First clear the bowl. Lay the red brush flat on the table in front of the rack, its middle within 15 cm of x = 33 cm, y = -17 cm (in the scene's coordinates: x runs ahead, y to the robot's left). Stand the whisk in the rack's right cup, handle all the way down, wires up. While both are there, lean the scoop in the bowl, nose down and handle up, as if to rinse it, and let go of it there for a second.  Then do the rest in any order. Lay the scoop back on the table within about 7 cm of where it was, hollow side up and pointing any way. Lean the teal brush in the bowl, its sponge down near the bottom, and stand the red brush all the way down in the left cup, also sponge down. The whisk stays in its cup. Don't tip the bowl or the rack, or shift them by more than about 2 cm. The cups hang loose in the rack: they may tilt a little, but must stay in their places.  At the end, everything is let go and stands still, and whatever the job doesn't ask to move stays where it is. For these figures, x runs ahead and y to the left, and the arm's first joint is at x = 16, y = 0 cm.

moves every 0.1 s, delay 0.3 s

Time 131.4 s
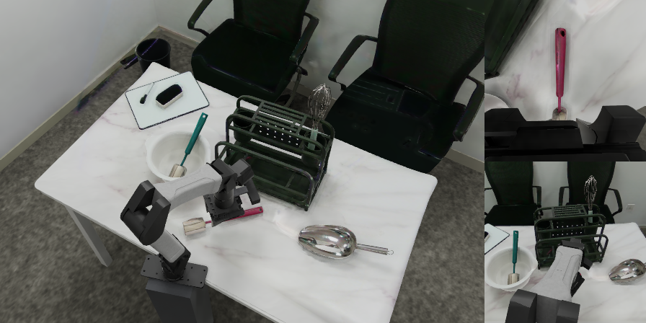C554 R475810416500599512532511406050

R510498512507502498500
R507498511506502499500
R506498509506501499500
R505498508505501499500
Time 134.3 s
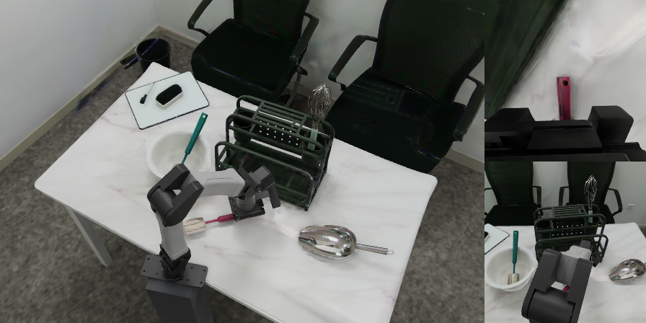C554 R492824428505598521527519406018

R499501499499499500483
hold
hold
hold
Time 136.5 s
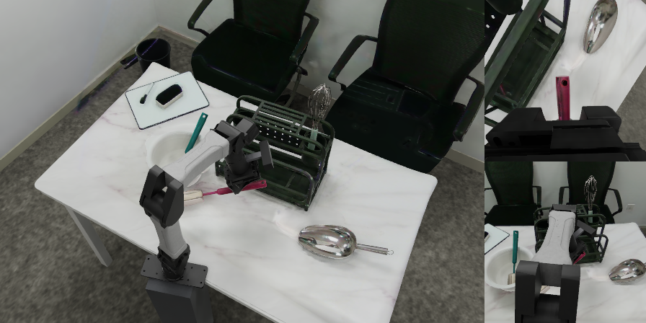C554 R494783433539592495513489401018

R509448525486478475490
R510447528486475476490
R510443532485474474490
R510440534484473473490
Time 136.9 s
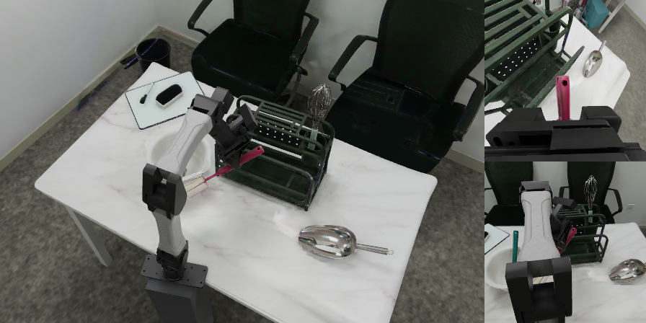C554 R494768445562578499530475408018

R512435537486477470490
R515430538489480469490
R518424539496487468490
R519419540503491467490
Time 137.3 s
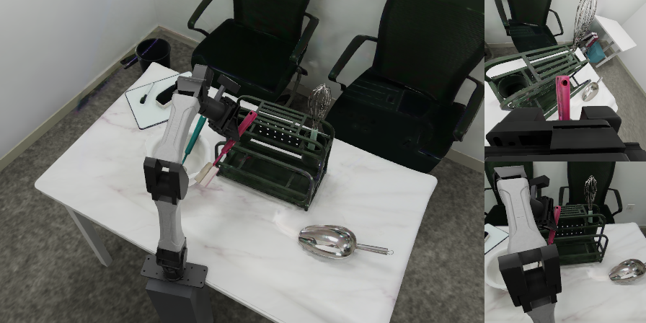C554 R494754460578562512548454425018

R518415538512496469490
R516412536519498471490
R514413533526500475490
R511416529531501478490
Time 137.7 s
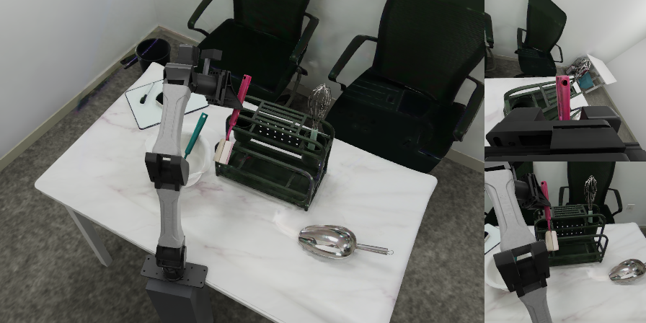C554 R498735475590538524543439434018

R508425525536501482490
R506433523540501485490
R505450517542501490490
R504453508546501493490
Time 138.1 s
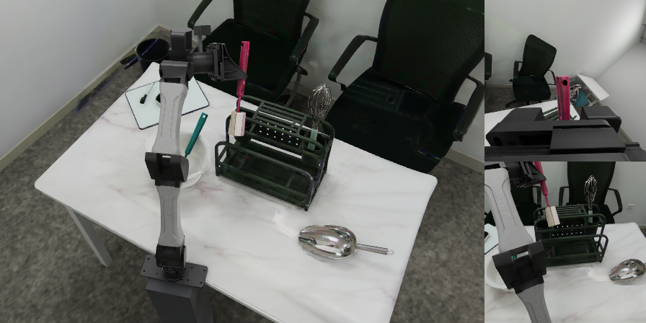C554 R500716487594511532533447422018

R503462498547501496490
R502466490547501497490
R502467482541501498490
R501467479537501499490
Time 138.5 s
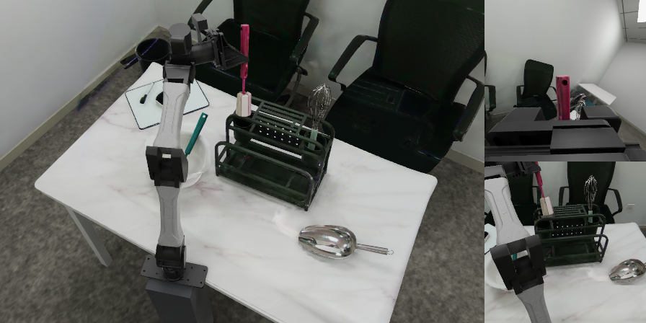C554 R502717500594496534530466411018

R501462478531501500490
R501461477525501500490
R501460477521501500490
R502463477518501500490
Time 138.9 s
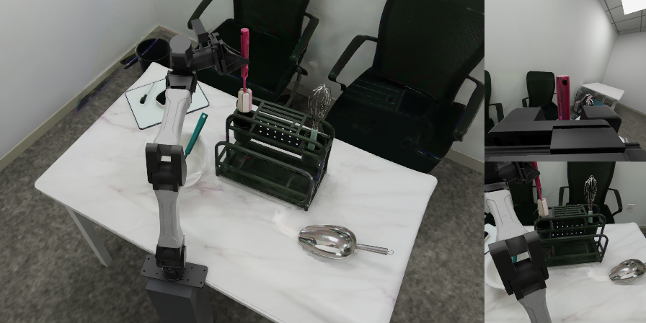C554 R502720501594489532530484406018

R502466477515501500490
R502468477514501500490
R502471479512501500490
R502478484509501500490
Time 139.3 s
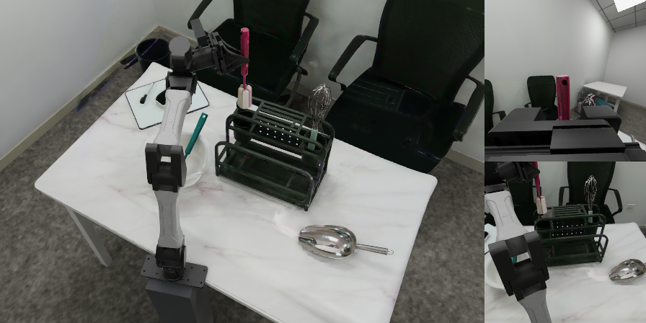C554 R502718501594487531530491405018

R502490493505501500490
R502502501
R502508505
R502508505497500500490
